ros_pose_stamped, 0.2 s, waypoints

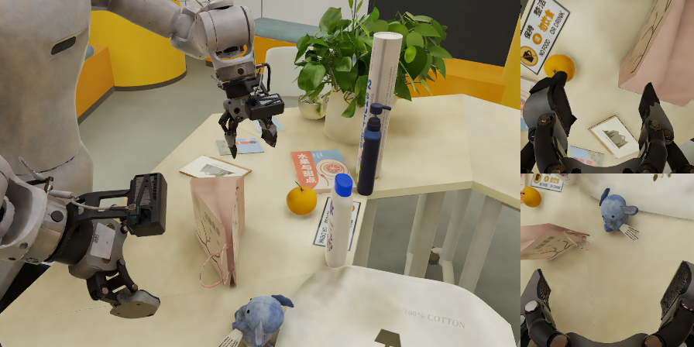R 454 -306 244, 54 54 -65, 35 -84 -41, 121. L 451 97 216, 28 -19 -94, -78 -62 -11, 71. Camera 719 -693 656, -26 82 -51, 95 30 0
right_pose: {position: {x: 0.4542, y: -0.3056, z: 0.2436}, orientation: {x: -0.903, y: -0.099, z: -0.327, w: 0.260}}
right_gripper: {position: 0.1206}
left_pose: {position: {x: 0.4510, y: 0.0968, z: 0.2162}, orientation: {x: 0.884, y: -0.435, z: 0.171, w: 0.024}}
left_gripper: {position: 0.0709}

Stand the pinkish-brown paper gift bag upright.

right_pose: {position: {x: 0.4531, y: -0.3057, z: 0.2423}, orientation: {x: -0.904, y: -0.099, z: -0.325, w: 0.259}}
left_pose: {position: {x: 0.4527, y: 0.0635, z: 0.2172}, orientation: {x: 0.870, y: -0.475, z: 0.133, w: 0.018}}
left_gripper: {position: 0.0704}
